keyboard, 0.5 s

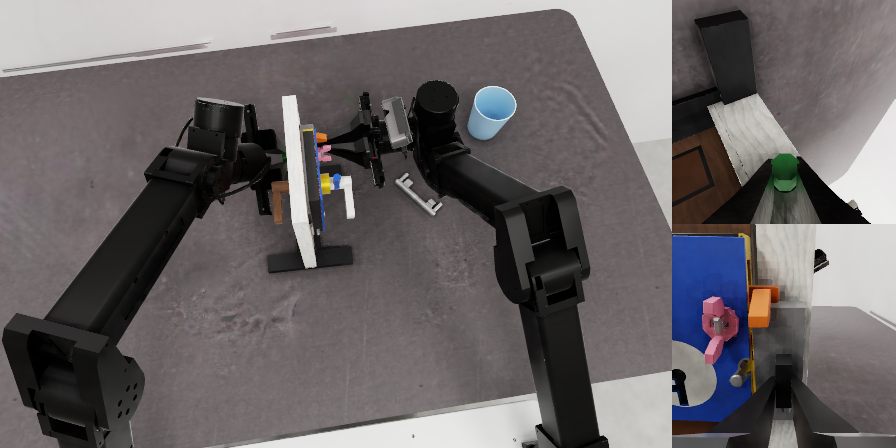R -21 628 378, -99 1 -13, -13 -1 99, 10. L -94 649 366, 44 75 50, -12 -50 86, 15. Camera 747, -1 94 35, 100 1 0

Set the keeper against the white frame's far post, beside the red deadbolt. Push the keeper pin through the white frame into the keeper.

R> a2 r1 s2 z15 L> d1 r1 w1 z10
